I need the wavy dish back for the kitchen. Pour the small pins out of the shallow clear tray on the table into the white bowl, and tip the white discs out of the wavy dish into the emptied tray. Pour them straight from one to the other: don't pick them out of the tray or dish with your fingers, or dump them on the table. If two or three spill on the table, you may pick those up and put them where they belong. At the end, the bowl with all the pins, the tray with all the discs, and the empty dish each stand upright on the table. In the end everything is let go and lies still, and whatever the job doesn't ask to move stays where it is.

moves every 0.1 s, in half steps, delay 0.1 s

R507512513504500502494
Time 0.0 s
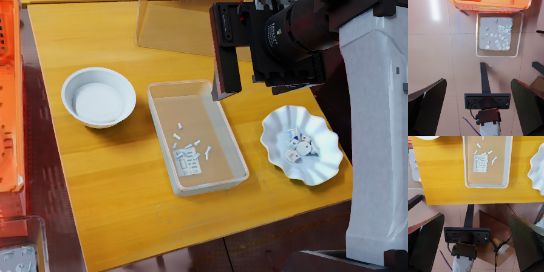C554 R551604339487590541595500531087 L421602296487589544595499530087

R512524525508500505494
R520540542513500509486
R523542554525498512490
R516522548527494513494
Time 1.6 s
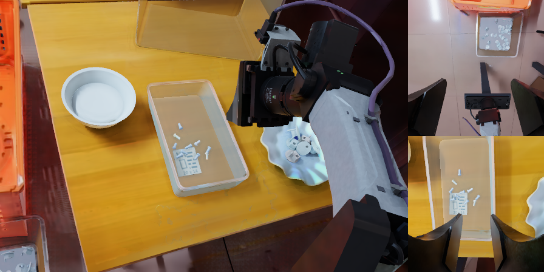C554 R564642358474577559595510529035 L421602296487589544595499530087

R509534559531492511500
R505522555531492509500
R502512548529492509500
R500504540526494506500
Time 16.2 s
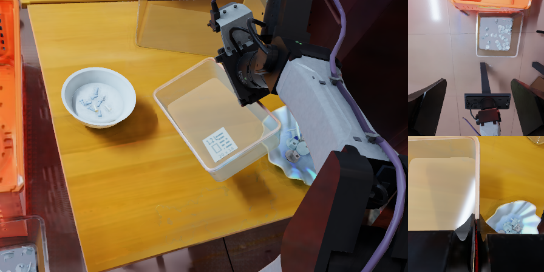C554 R566644372492579560581470550003 L421602296487589543595499530087

R484496517525506555497
R480498520525504553497
R478504524527504551497
R482506522526504547497
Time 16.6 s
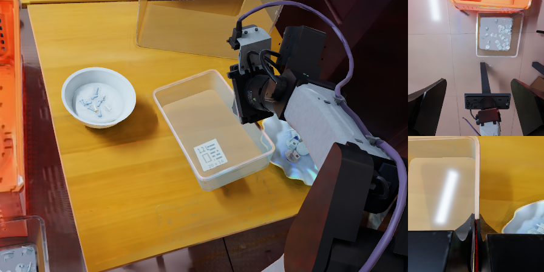C554 R567654370482575563590487542003 L421602296487589543595499530087

R482514518522506546497
R480512524524506546497
R480504522520504540497
R480500520519502536497
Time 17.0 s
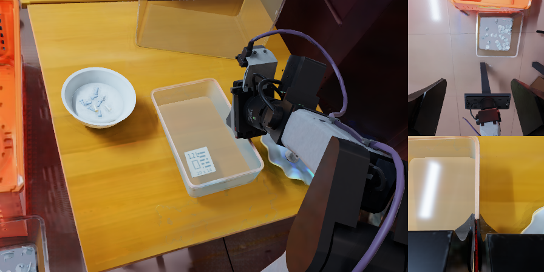C554 R567662369475569568593499536003 L421602296487589543595499530087

R480500518517500532497
R483500512515500530497
R485502511512498525497
R487500511510498519497
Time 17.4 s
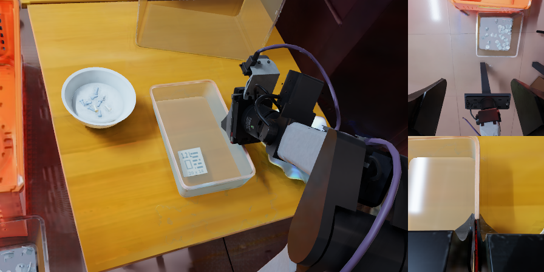C554 R566666370471564571594506533003 L421602296487589543595499530087

R487502511508496517497
R489500507507496515497
R492502503505496512497
R492506501503496510497
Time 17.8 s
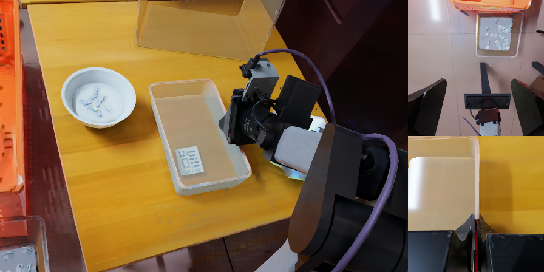C554 R566667372469561573594508533003 L421602296487589543595499530087

R492508499503498510497
R494508497501498510497
R494510495499498510497
R494508495499496508497
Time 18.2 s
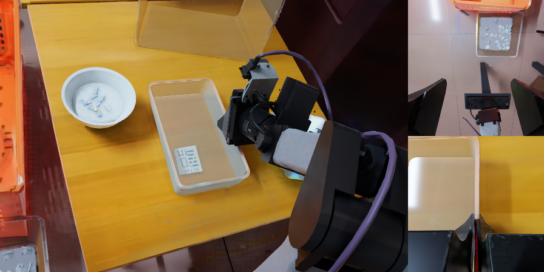C554 R565668372468559574594509533003 L421602296487589543595499530087

R494508495499496508497
R494506495499496508497
R495506493499496508497
R495506493499496508497
R495506493499496508497
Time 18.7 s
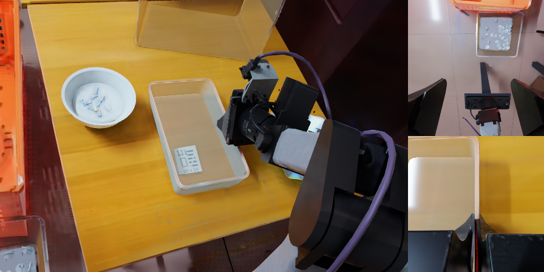C554 R565668372468559574594510533003 L421602296487589543595499530087

R495504493499496506497
R494502495500496504497
R494500495
R494500497
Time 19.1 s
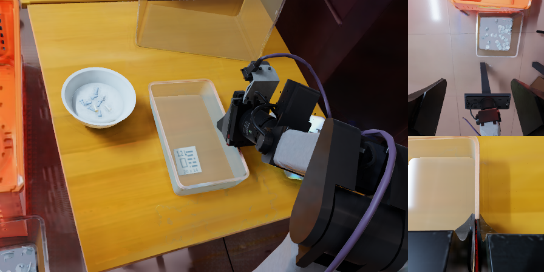C554 R565669372467559574594512533003 L421602296487589543595499530087

R496500498
R496500498
R496500498
hold
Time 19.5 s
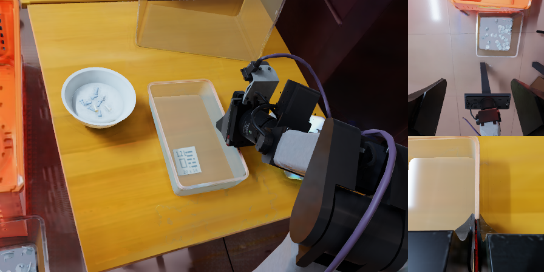C554 R565669372466558574593512534003 L421602296487589543595499530087

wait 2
R498502498500500500527
R498500498500500500527
R500500500500500502521
R501492506
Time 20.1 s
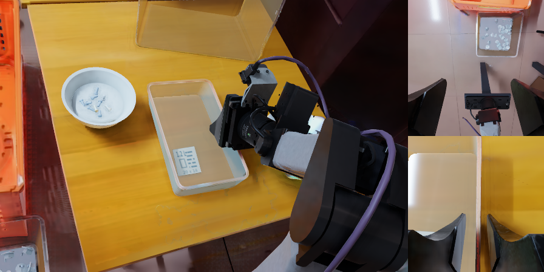C554 R564670371465559573593512534029 L421602296487589543595499530087

R501490508
R503490508
R503490508
R503466508
R503442508
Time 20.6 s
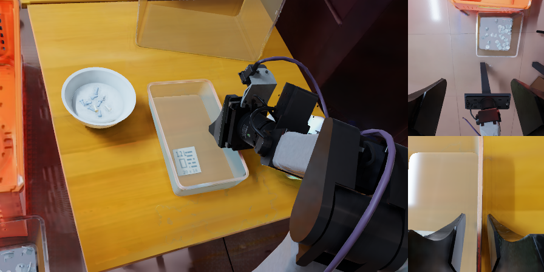C554 R564670371465559572593513535029 L421602296487589543595499530087

R510406503502504504500
R518372498503508508500
R536386481500516520500
R549420464491524531500
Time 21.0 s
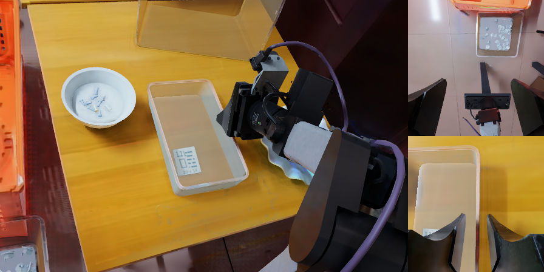C554 R567659372465558574593514533029 L421602296487589543595499530087

R553464447482528543500
R549480444480528546500
R545476450486528547500
R544470454488528547500
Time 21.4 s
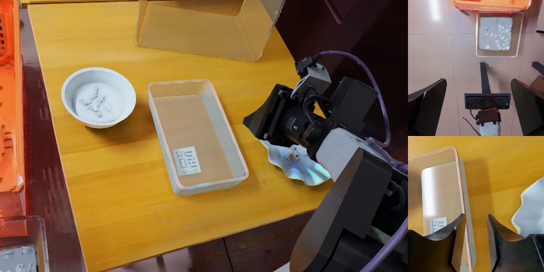C554 R578655365467557575593532516029 L421602296487589543595499530087

R546470456490528547500
R546472456490528547500
R546474460490526547500
R546482460489526549500
